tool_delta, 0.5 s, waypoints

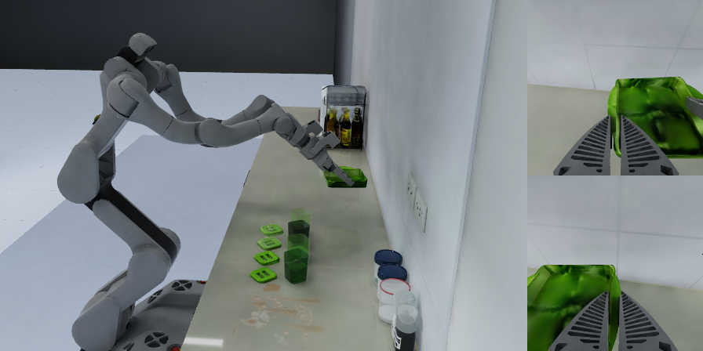R 334 717 1897, 74 68 3, 4 0 -100, 14. L 288 713 2052, 74 67 2, 2 1 -100, 13. Camera 873, 0 34 94, 100 0 0

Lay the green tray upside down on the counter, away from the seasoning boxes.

R504501500500501501486 L504502499499501500487
